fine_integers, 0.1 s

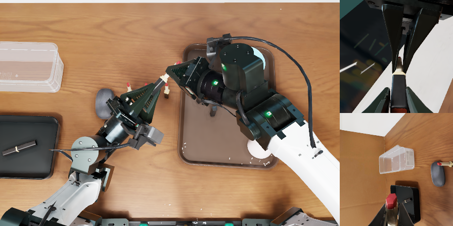R 333 36 312, 50 75 -43, -7 -46 -89, 9. L 297 77 294, 67 -68 30, -19 -54 -82, 14. Camera 26 42 908, 34 0 -94, 0 -100 0
33250,3624,31230,-20087,3995,-4995,900,29703,7723,29394,-10713,13921,-23679,1409

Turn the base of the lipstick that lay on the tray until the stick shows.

33254,3637,31253,-20089,4004,-4989,124,29805,7738,29292,-5614,14471,-19426,0
